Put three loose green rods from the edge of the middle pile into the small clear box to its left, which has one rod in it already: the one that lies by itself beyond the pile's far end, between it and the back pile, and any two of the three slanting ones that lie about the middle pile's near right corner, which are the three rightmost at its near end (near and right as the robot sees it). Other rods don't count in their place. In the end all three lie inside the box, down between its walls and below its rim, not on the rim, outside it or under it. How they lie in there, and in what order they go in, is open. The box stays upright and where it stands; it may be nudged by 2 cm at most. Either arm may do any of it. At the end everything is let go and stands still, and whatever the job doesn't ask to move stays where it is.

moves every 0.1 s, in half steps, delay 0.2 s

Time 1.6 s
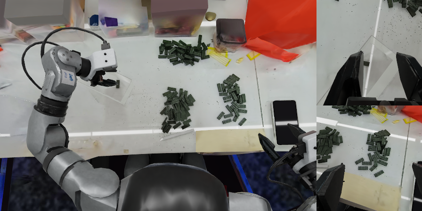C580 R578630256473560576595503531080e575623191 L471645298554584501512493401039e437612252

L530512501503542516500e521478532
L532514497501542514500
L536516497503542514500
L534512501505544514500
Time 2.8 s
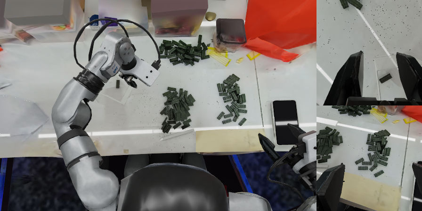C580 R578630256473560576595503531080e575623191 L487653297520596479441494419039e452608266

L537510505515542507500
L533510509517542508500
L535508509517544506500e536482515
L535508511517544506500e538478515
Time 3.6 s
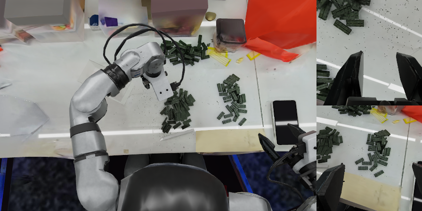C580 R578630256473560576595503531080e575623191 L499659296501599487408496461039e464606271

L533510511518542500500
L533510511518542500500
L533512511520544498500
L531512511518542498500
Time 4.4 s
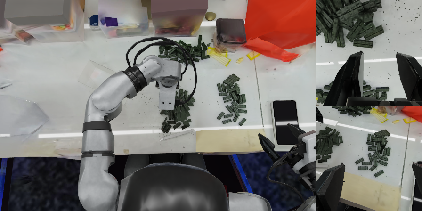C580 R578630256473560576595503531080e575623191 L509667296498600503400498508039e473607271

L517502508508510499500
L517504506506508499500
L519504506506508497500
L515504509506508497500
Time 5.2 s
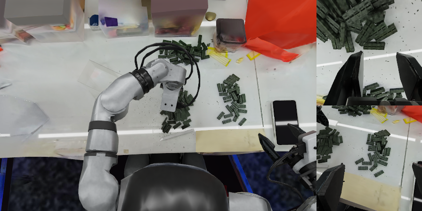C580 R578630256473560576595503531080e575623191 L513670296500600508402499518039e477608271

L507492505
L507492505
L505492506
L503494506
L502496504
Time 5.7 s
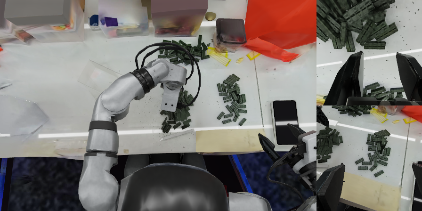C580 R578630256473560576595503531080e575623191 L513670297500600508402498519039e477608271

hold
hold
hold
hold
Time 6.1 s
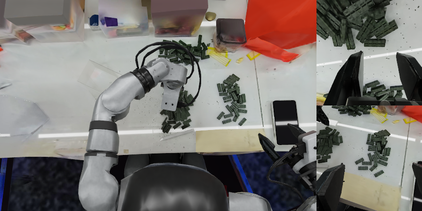C580 R578630256473560576595503531080e575623191 L513669297500600509402498519039e478608271

L504504502500498498500
L505510506500494498500
L505514508500492500500
L503516508500492500500
L503518508500492500500
L499520506
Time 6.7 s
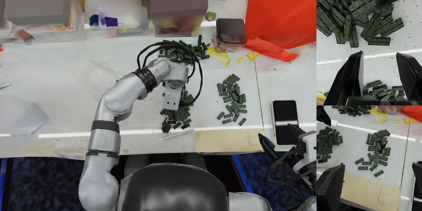C580 R578630256473560576595503531080e575623191 L515670298501600509401500516039e479608271

L496520502
L492522501
L494520499
L494520499
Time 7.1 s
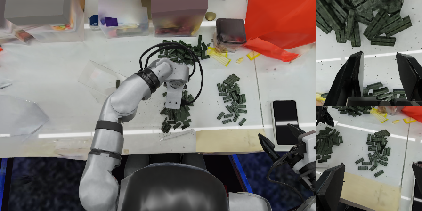C580 R578630256473560576595503531080e575623191 L516673299502600509401501513039e482610270

L492522499
L492520499
L492518499
L494516499
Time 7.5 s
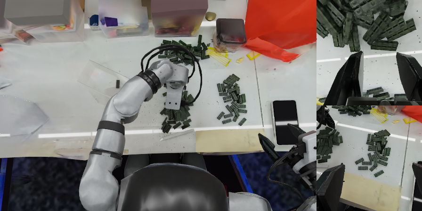C580 R578630256473560576595503531080e575623191 L516676299502600509401501513039e483611269

L494514499
L500500500500500500500
L500500500
hold
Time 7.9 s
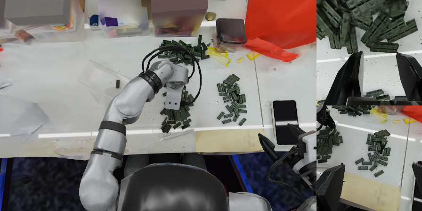C580 R578630256473560576595503531080e575623191 L516676299502600509401501513039e484611269

hold
L498502498500500502461
L498502500500500502461
L498502500500500500477
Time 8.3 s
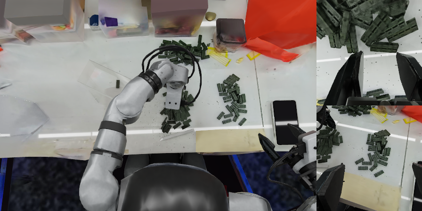C580 R578630256473560576595503531080e575623191 L516676300502600510401501513031e484611269

hold
hold
hold
hold
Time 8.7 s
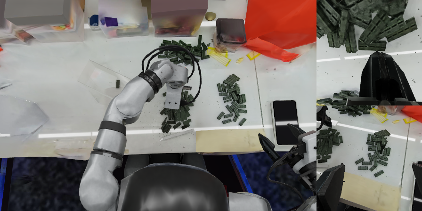C580 R578630256473560576595503531080e575623191 L516676300502599510401500513000e484611269

L498492502
L497484506
L497470508
L499458508
L498444504
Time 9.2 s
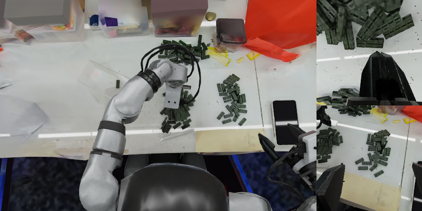C580 R578630256473560576595503531080e575623191 L515674301502599510401500513000e483610270

L504436498
L508454495
L510478495
L506494497
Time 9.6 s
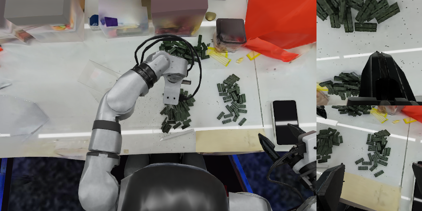C580 R578630256473560576595503531080e575623191 L514665302501599510401500513000e480606271

L504496500
L504496500
L504496500
L504496500
L502496500
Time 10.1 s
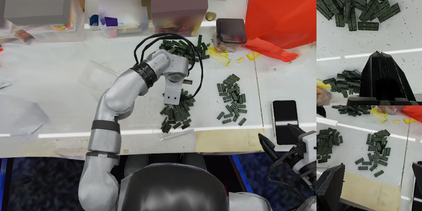C580 R578630256473560576595503531080e575623191 L515664301502600510401500513000e480605271

hold
hold
hold
hold
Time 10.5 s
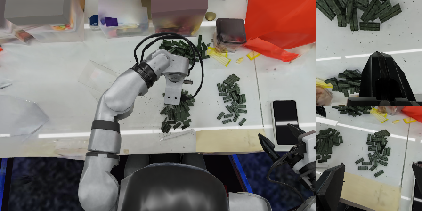C580 R578630256473560576595503531080e575623191 L515664301502600509401501513000e480605271

L502506498
L506510495
L505514493500500502500
L505518491
L503520492
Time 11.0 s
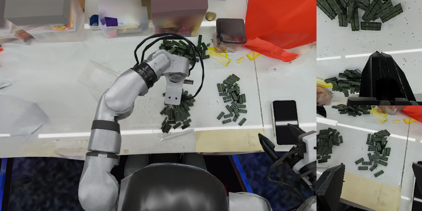C580 R578630256473560576595503531080e575623191 L516664301503600510401501513000e480606271

L501518492
L499520494500502504500
L501520494
L500522496
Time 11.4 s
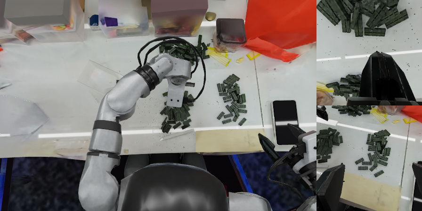C580 R578630256473560576595503531080e575623191 L517667299502600509401501513000e481607271

L498522496
L498522496
L498516498
L496516500
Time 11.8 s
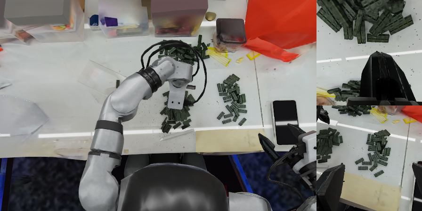C580 R578630256473560576595503531080e575623191 L518669298502600509401501514000e482608270

L496518500
L496522498
L496522498
L496522500
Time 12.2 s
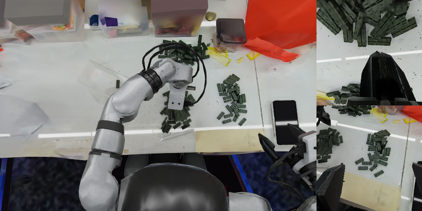C580 R578630256473560576595503531080e575623191 L518671298502600509401501514000e483609270

L494522501
L492520501
L492518501
L494516499
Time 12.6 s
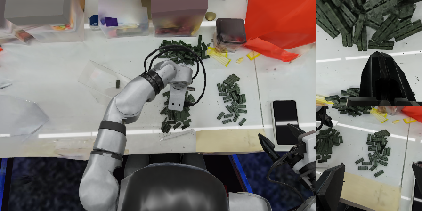C580 R578630256473560576595503531080e575623191 L518674298502600509401501513000e484611269

L494516499
L494516499
L494516501
L492516499
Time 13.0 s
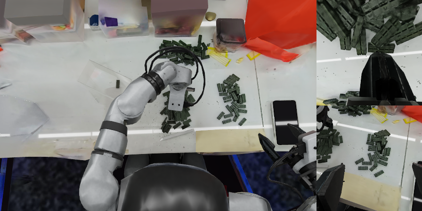C580 R578630256473560576595503531080e575623191 L519676298502600509401501513000e485611269

L492516499
L500500500500500500500
hold
hold
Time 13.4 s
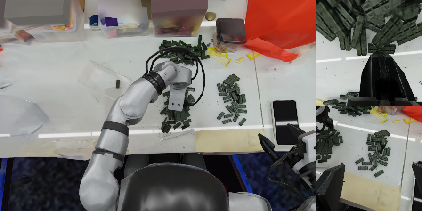C580 R578630256473560576595503531080e575623191 L519676299503600509401501514000e486611269

hold
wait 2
L496504502
L495506507
L489508511
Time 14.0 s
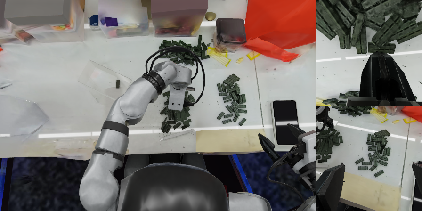C580 R578630256473560576595503531080e575623191 L519676299502600510401501513000e487611268

L483508514
L481506510
L477506510
L475504510
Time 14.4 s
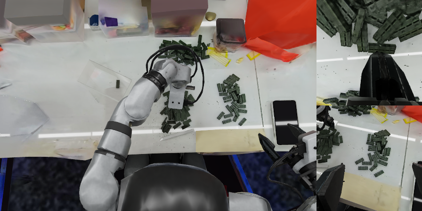C580 R578630256473560576595503531080e575623191 L519676300505600509401504513000e489611268

L479504508
L479502508
L479502508
L481502508
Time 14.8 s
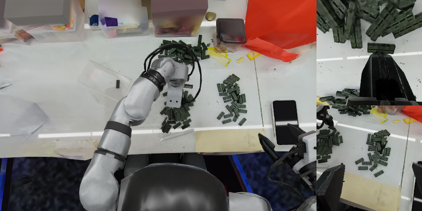C580 R578630256473560576595503531080e575623191 L517676301505599509401504513000e488611268

L486504505
L488504505
L490504503
L500500500500500500500
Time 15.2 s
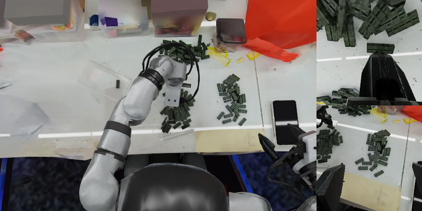C580 R578630256473560576595503531080e575623191 L516676302504600509401503513000e488611268

hold
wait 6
L494502501
L488502501
L486502499
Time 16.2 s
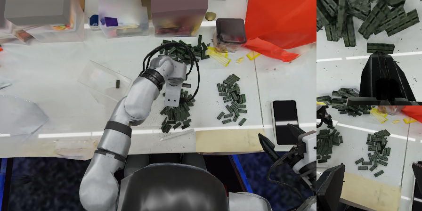C580 R578630256473560576595503531080e575623191 L516676302504600509401503513000e488611268

L488502497
L494500497
L498498496
L501488494506502499540
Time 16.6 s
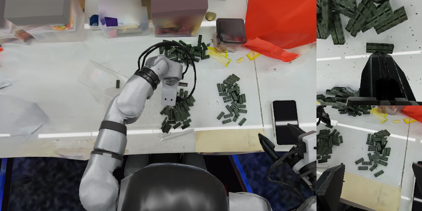C580 R578630256473560576595503531080e575623191 L513676303504599510401503513000e484611269

L505480491514502499540
L517478486520504496532
L531480483520506494512
L523486490514504497500
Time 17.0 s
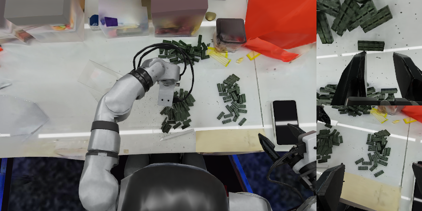C580 R578630256473560576595503531080e575623191 L511674302502599516401499513041e477610271

L516488499508502497500
L510492501
L508494501
L508494501
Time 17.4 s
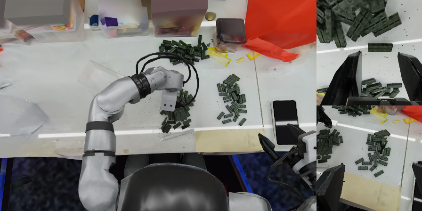C580 R578630256473560576595503531080e575623191 L512673300502598521401499515043e474610271

L508494501
L506496501
L504496502
hold
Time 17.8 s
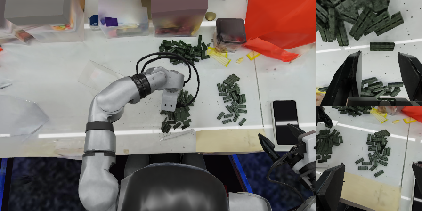C580 R578630256473560576595503531080e575623191 L513673301503598522401500515043e474610271

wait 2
L496502502
L491506507500502502500
L491506507
L490510505
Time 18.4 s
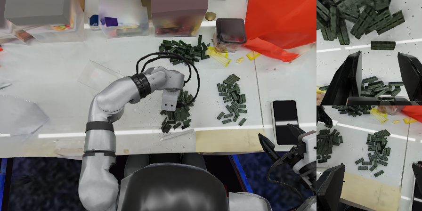C580 R578630256473560576595503531080e575623191 L513673301504598522401500515043e474610271

L496514500
L498512500
L498514498
L496516498
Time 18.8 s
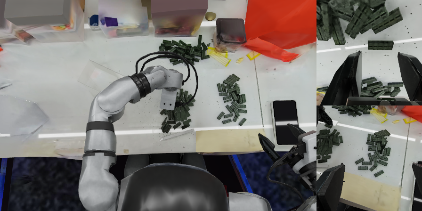C580 R578630256473560576595503531080e575623191 L513674302503597522401500516043e474610271

L496518498
L496516498
L498514498
L498514498
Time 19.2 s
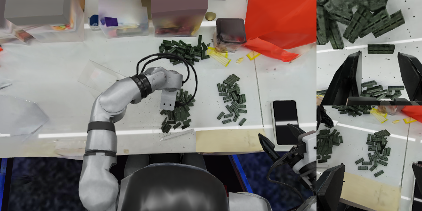C580 R578630256473560576595503531080e575623191 L513676302503597522401500516043e475611270

L496514498
L496514496
L496514496
L500500500
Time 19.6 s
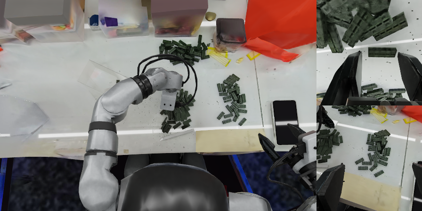C580 R578630256473560576595503531080e575623191 L513677302503597522401500516043e476612270

L500500500500500500500
hold
hold
L498502498500500500460
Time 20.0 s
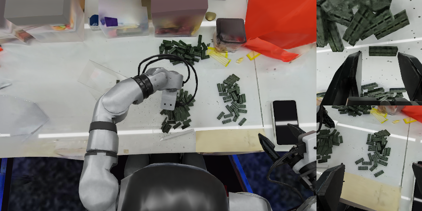C580 R578630256473560576595503531080e575623191 L513677302503597523401500516043e476612270

L498502498500500500460
L498502498500500500469
L498502498500500500469
L498502498500500500469
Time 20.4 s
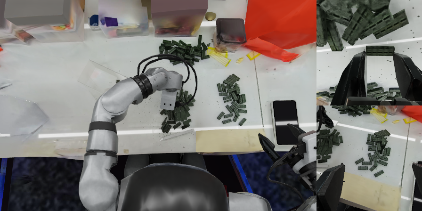C580 R578630256473560576595503531080e575623191 L513677302504597523401500516032e476612270

L500494500
L500486500
L500470500
L502456500
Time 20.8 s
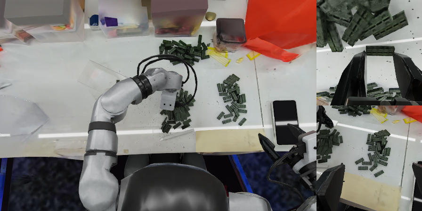C580 R578630256473560576595503531080e575623191 L513677302503597523401500516032e475611270

L508442497
L508434495
L507454493
L507476493
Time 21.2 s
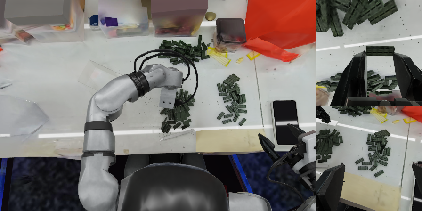C580 R578630256473560576595503531080e575623191 L512668303502597524401499515032e473608271

L508492495
L506494499
L504494500
L504494500
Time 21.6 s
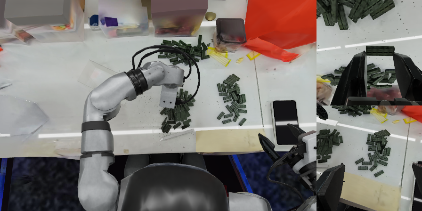C580 R578630256473560576595503531080e575623191 L512666302503597523401499516032e472606272

L504494500
L502496500
hold
hold
hold
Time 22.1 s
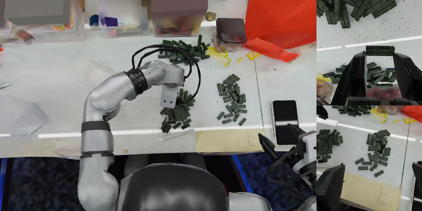C580 R578630256473560576595503531080e575623191 L513665302504597523401500516032e471605272

L480486500496498502490
L458470500494494503490
L440462500492492501490
L437464496490494499490
L445470493490496499490
L441476493490496501490
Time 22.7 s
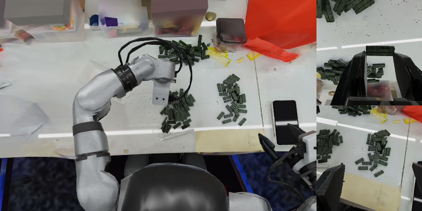C580 R578630256473560576595503531080e575623191 L504660303501598520401499511032e465603271

L435480494490494501490
L427480497490492501490
L427484497490492501490
L425488497490492499490
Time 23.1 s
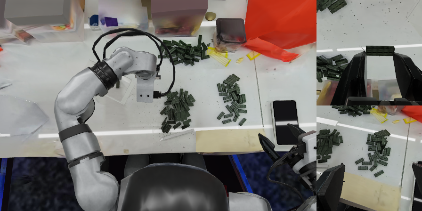C580 R578630256473560576595503531080e575623191 L490655303500599514400499505032e456599269

L422492499490492499490
L422496499490492499490
L419498497490492499490
L415500498490492501490
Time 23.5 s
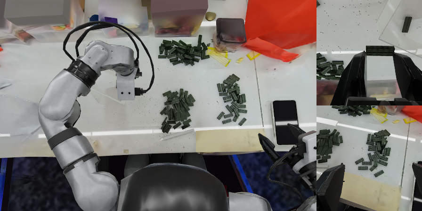C580 R578630256473560576595503531080e575623191 L478652303499600510400499501032e451597266

L411508498488492503490
L409514498488490503490
L425512497490490503490
L435522494490492505490
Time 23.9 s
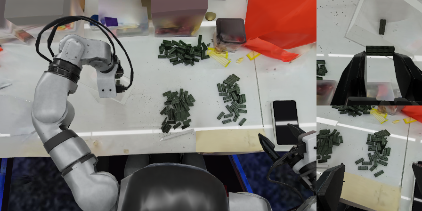C580 R578630256473560576595503531080e575623191 L463652303501600504400501496032e449596265

L441534493490492505490
L451556495493492507490
L461568492493494509490
L478552496497496506490
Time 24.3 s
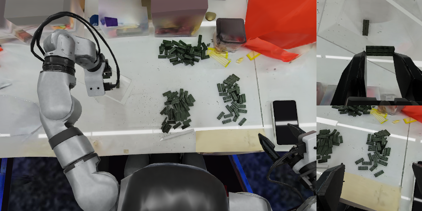C580 R578630256473560576595503531080e575623191 L455657303501600500400501492032e452598267

L478546498499498508490
L480546496499498506490
L482546496499498506490
L480538498499498508490
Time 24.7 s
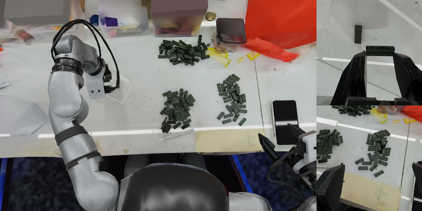C580 R578630256473560576595503531080e575623191 L455666303502600499400502491032e455602268

L480530496499498508490
L478526496499498508490
L480522496499498508490
L478522496499498508490
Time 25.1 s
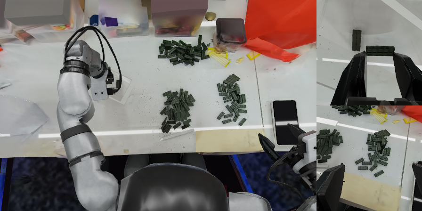C580 R578630256473560576595503531080e575623191 L455671303503600499400502491032e457605269

L477522494499498508490
L477522494499500508490
L479518494499500508490
L480512496499500508514
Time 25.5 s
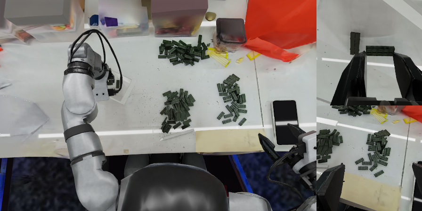C580 R578630256473560576595503531080e575623191 L455674303502600499400502490032e459607269

L480508496499500508508
L479506494499500508505
L477504494497500508500
L483504494497500506500e504502502
